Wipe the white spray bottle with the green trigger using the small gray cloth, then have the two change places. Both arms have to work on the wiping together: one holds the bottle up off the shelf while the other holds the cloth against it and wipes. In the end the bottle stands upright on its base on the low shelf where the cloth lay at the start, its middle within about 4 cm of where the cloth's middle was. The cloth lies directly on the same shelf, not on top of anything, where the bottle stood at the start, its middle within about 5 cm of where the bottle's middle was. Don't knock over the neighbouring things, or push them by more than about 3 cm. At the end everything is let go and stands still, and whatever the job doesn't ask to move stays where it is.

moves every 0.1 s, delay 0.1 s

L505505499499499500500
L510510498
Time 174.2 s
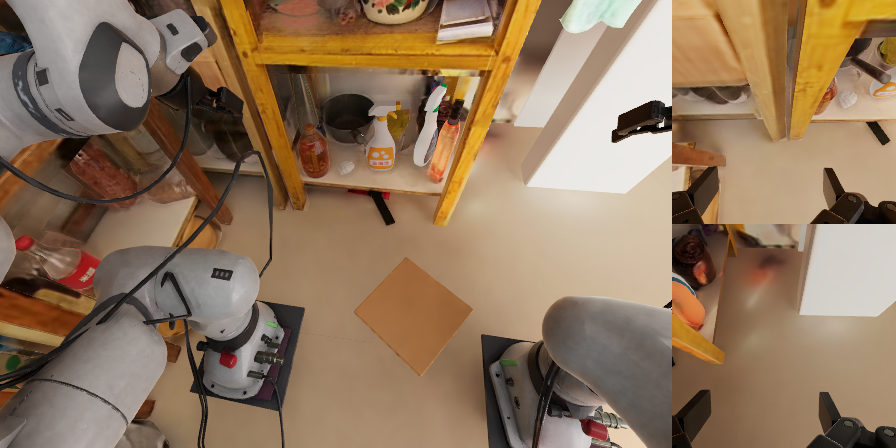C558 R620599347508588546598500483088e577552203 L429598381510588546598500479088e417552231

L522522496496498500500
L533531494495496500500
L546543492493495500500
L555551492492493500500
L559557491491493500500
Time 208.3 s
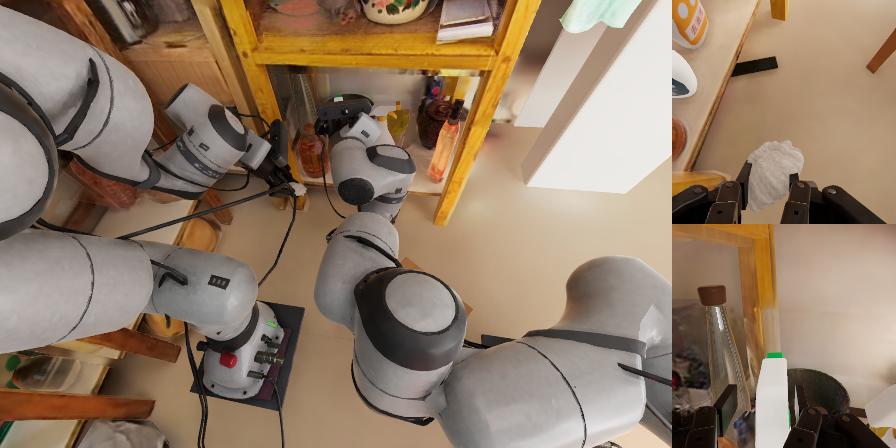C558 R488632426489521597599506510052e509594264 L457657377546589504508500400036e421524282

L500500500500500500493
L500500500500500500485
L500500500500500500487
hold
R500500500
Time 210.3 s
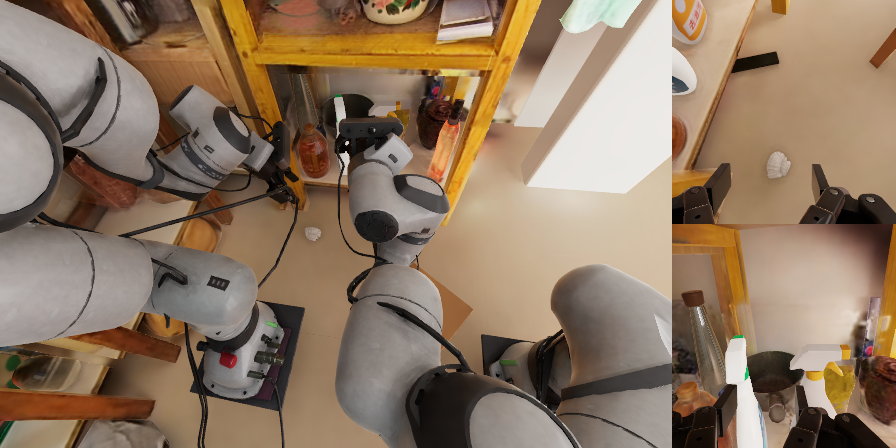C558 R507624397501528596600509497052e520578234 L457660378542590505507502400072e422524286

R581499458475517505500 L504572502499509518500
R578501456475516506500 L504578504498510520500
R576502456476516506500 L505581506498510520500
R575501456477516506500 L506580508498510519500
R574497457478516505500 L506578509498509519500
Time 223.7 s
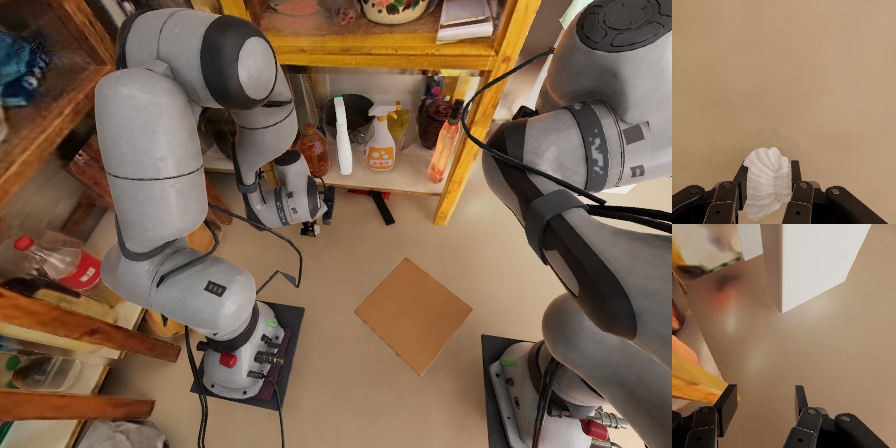C558 R592610357537584540574500433052e560550211 L460717380503600500488500401037e447548347

L545459502503495491490
L558444502504494488490
L563435500504492487490
L564433499504493487490
L563435499504493488490
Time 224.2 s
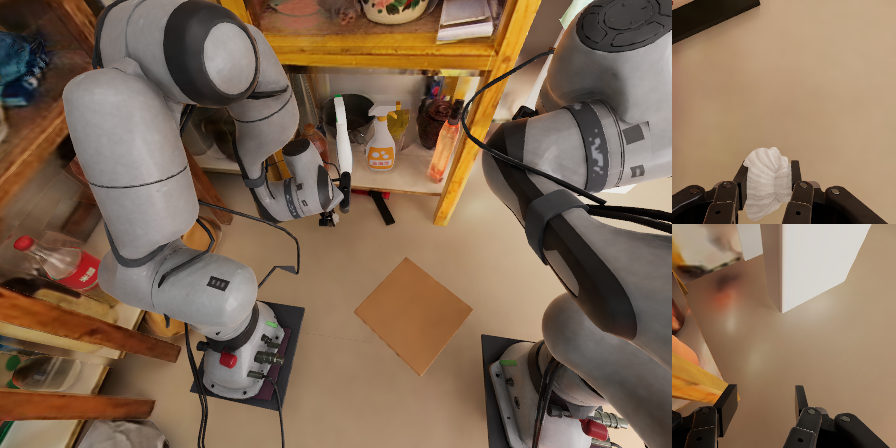C558 R592610357537584540574500433052e560550211 L479704384516599506493507400037e445542341

L564444505506496489490
L567453511507497490490
L571461519508499491490
L574466526510499492490
L578470528511500492490
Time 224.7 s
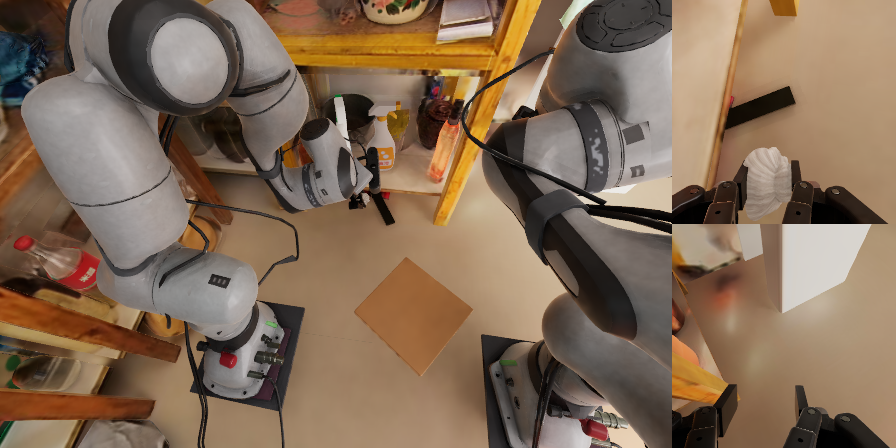C558 R592610357537584540574500433052e560550211 L505686389529594516498518402037e445535331

L580473530512500492490
L577478532511500492490
L573483536511500493490
L561491541509501494490
L552498545508501495490
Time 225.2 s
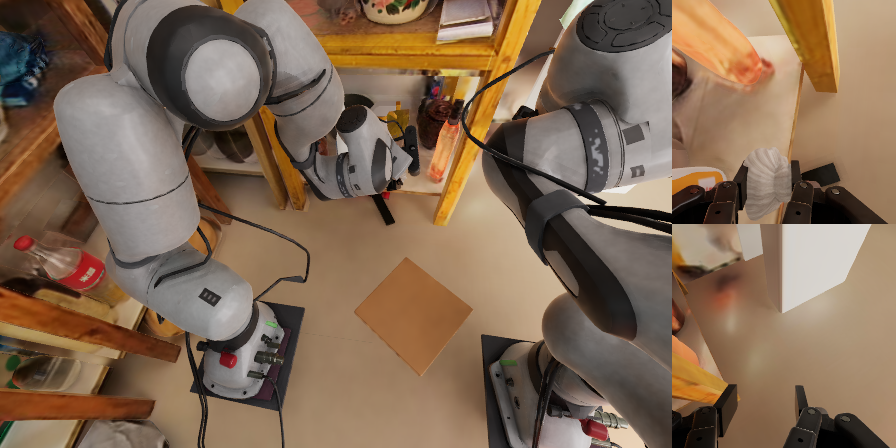C558 R592610357537584540574500433052e560550211 L533674399539587529499532405037e454539331

L540506549507502496490
L532512552506502496490
L526518546505502497490
L523521541504502498490
L521524531502501499490
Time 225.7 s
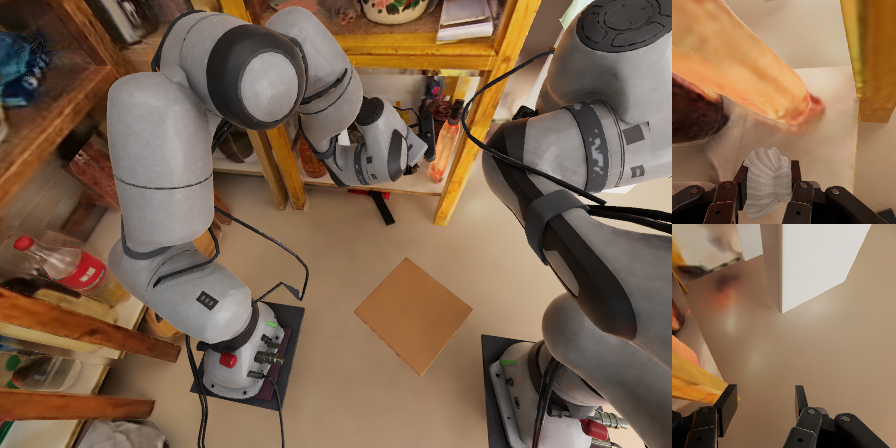C558 R592610357537584540574500433052e560550211 L546675415544583535498540408037e461548339

L521524524
L519524518
L519523515
L516519511
L513514509
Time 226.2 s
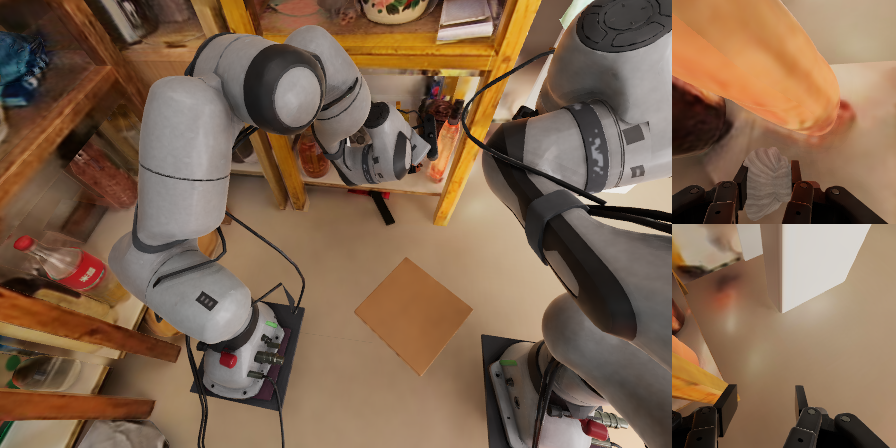C558 R592610357537584540574500433052e560550211 L551684423544582536499540408037e465557346

L510509506
L507504504
L505501502
L504500501
L504500500
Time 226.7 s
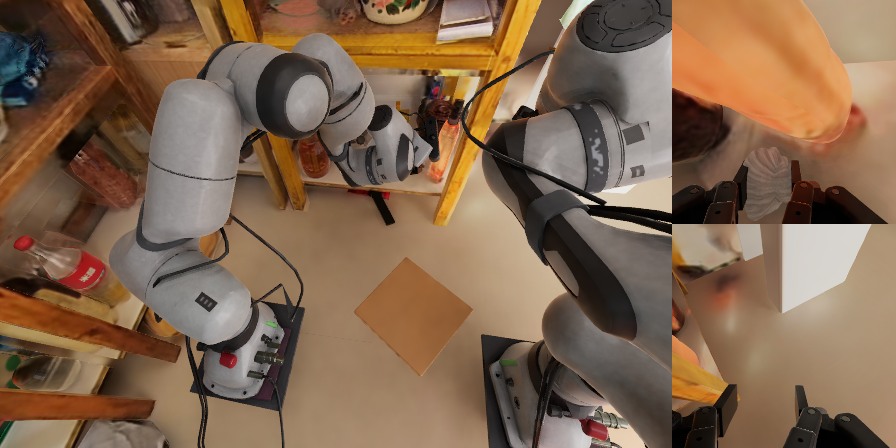C558 R592610357537584540574500433052e560550211 L552686425545582536499540408037e467560348

L504500500
L503501500
L502501500
L501501500500501500522
L500501500500501500522
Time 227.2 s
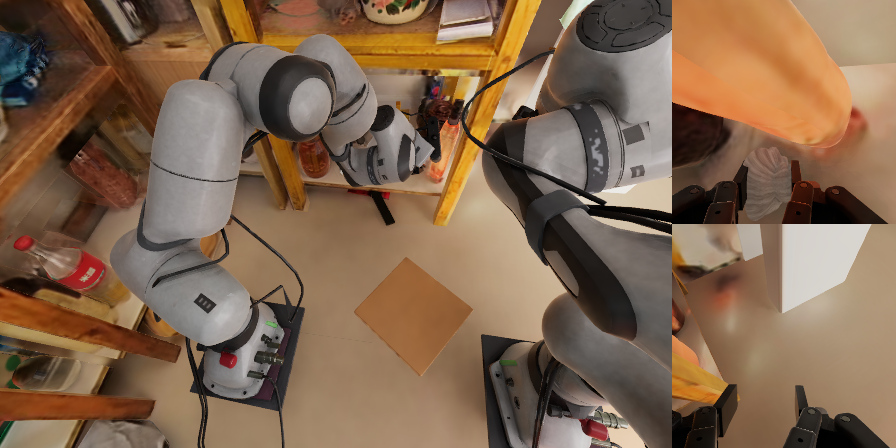C558 R592610357537584540574500433052e560550211 L554686425545582536498541409037e467561347

L499501500500500500522
L499500500500500500515
L499500500500500500506
hold
hold
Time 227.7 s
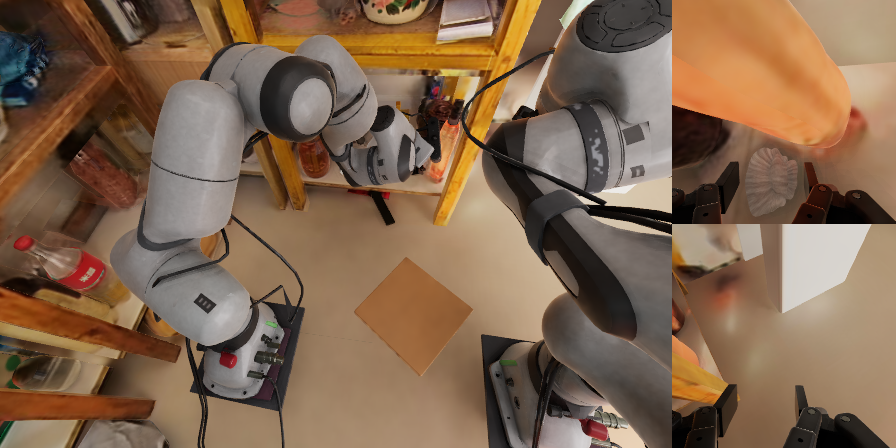C558 R592610357537584540574500433052e560550211 L553686425545582536498542409059e467560347

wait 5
L498496497
L497492495
L491484489
L486475483
L477469468498500501500
L469466456496500502500
L462469444494500504500
L457473436493500505500
L461480442492499504500
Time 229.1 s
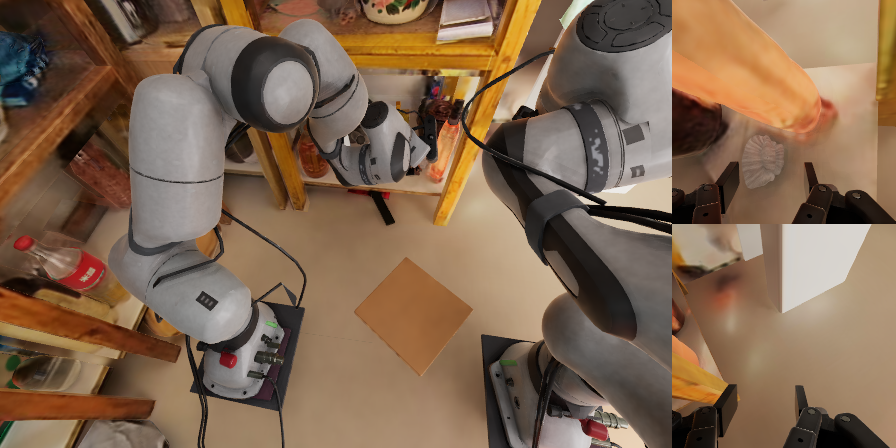C558 R592610357537584540574500433052e560550211 L548679417544583535495541409059e462552342

L466484450493498504500
L475488466494498502500
L483491478495497501500
L490493485496497500500
L493494489497497500500
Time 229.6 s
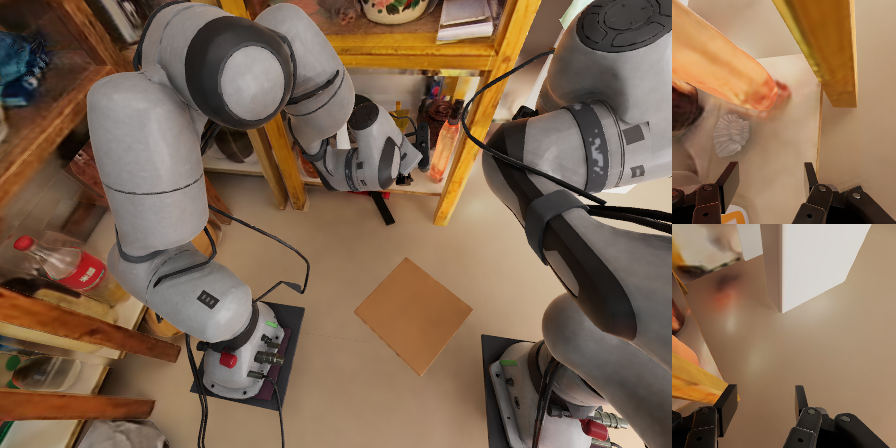C558 R592610357537584540574500433052e560550211 L540676405541586531493537407059e457543335

L494495490497497500500
L495495491497497500500
L496494492498498500500
L498495494
L499497496
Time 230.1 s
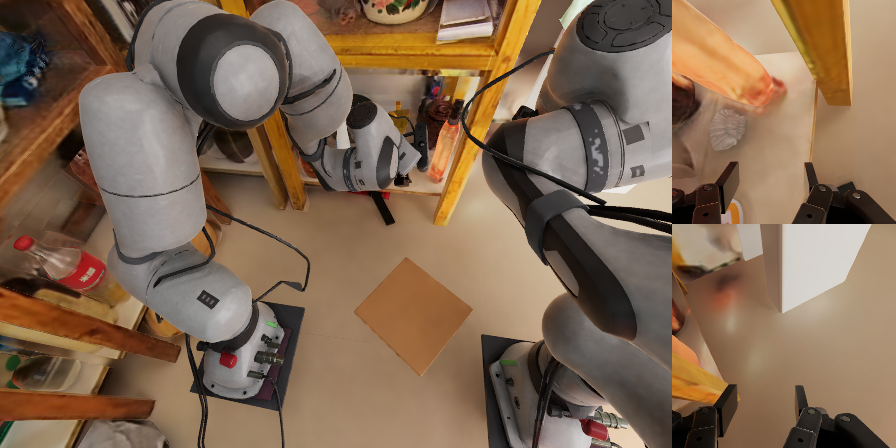C558 R592610357537584540574500433052e560550211 L538675403540587529495534406059e457541334

L500499498
hold
L501502501
L500502502
L500502502
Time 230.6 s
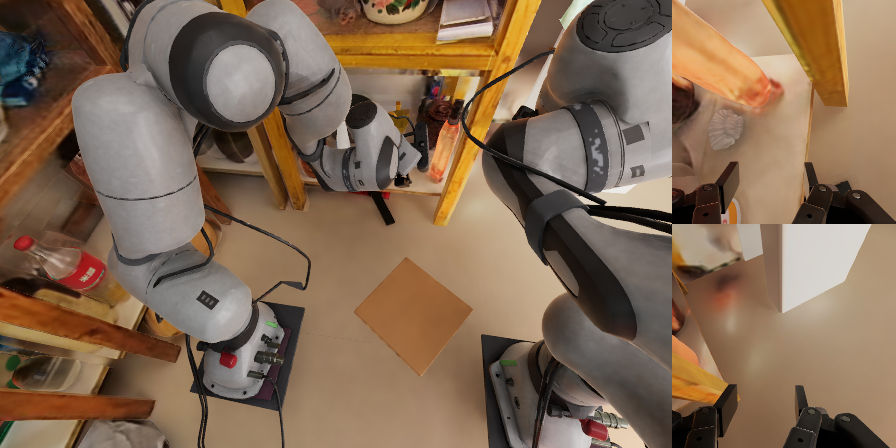C558 R592610357537584540574500433052e560550211 L538674402540587529495534406059e456540332

L500502502
L500502502
L500502502
L500502502
L501502502
L501502501
L502501501
L502501501
L502501501
L502501501
L501500502
L501500502
L501499502
L501499502
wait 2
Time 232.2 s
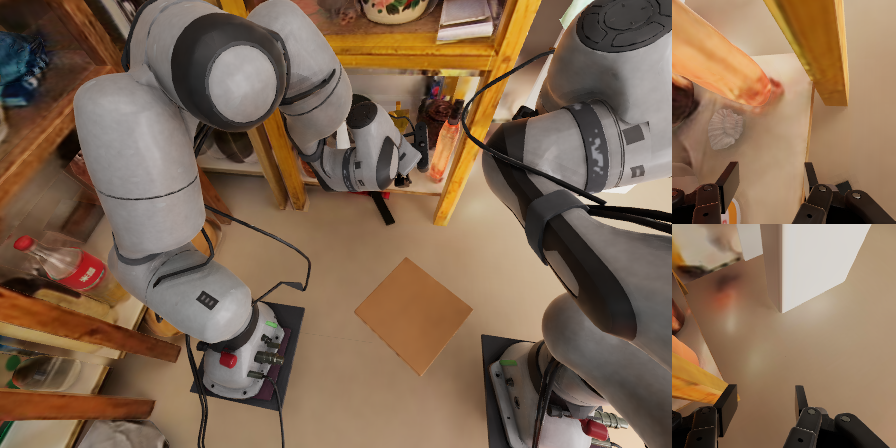C558 R592610357537584540574500433052e560550211 L538674402540587529495534406059e457541332

hold
hold
hold
hold
hold
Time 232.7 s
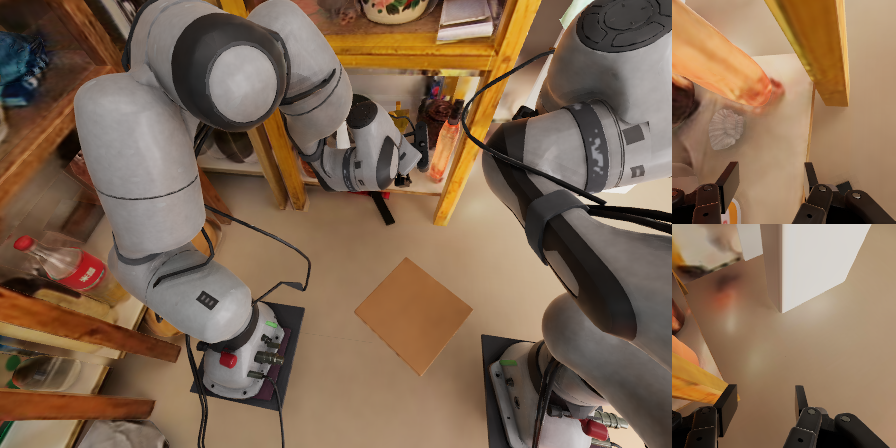C558 R592610357537584540574500433052e560550211 L538674402540587529495534406059e457541332

hold
hold
hold
hold
hold
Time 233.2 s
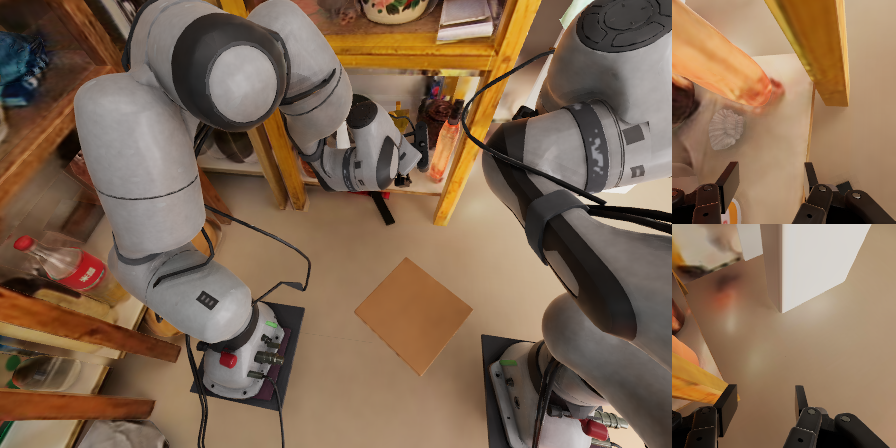C558 R592610357537584540574500433052e560550211 L538674402540587529495534406059e457541332

hold
hold
hold
hold
hold
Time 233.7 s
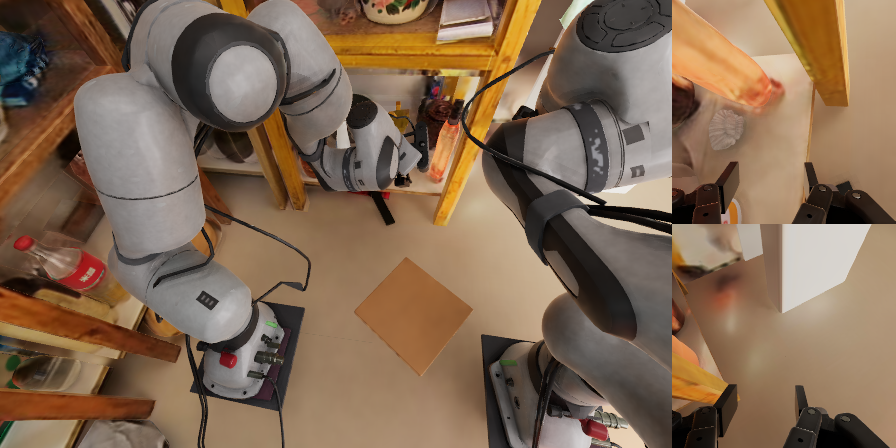C558 R592610357537584540574500433052e560550211 L538674402540587529495534406059e457541332

done
